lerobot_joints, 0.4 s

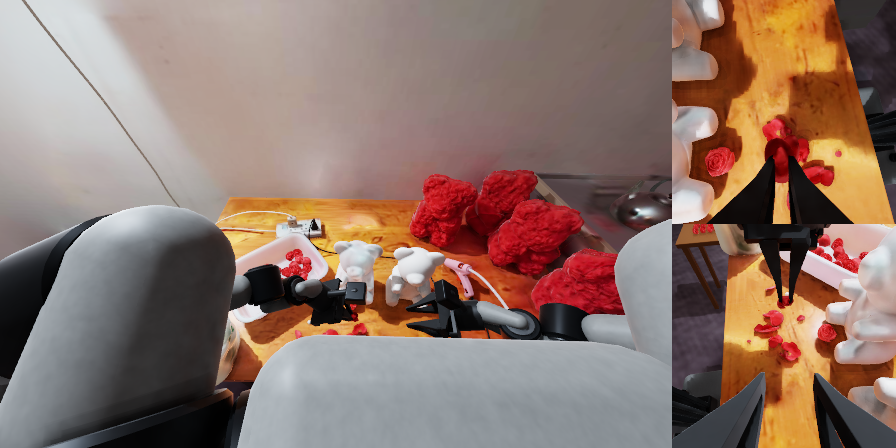R joints -21 89 -72 -125 18 -22 -22, 268 -108 153, 14 85 -50, 99 -16 0, 34. L joints -15 68 -60 -134 -2 20 -39, 286 30 103, -9 -63 -77, -99 14 0, 9. Torso joints 675. Base. Camera 64 61 661, 69 1 -72, 2 -100 1
{"right_j1.pos": -20.6, "right_j2.pos": 89.3, "right_j3.pos": -71.8, "right_j4.pos": -125.2, "right_j5.pos": 17.8, "right_j6.pos": -22.1, "right_j7.pos": -22.0, "right_grip.pos": 38, "left_j1.pos": -15.4, "left_j2.pos": 68.1, "left_j3.pos": -60.0, "left_j4.pos": -134.0, "left_j5.pos": -1.8, "left_j6.pos": 20.1, "left_j7.pos": -39.0, "left_grip.pos": 9, "t1.pos": 675.2, "forward.pos": 0.0, "left.pos": 0.0, "turn_left.pos": 0.0}

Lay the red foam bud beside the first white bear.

{"right_j1.pos": -20.1, "right_j2.pos": 84.7, "right_j3.pos": -71.9, "right_j4.pos": -125.8, "right_j5.pos": 16.5, "right_j6.pos": -17.4, "right_j7.pos": -20.0, "right_grip.pos": 37, "left_j1.pos": -16.1, "left_j2.pos": 65.8, "left_j3.pos": -61.3, "left_j4.pos": -130.2, "left_j5.pos": 2.2, "left_j6.pos": 12.1, "left_j7.pos": -37.4, "left_grip.pos": 7, "t1.pos": 675.2, "forward.pos": 0.0, "left.pos": -0.1, "turn_left.pos": 0.0}
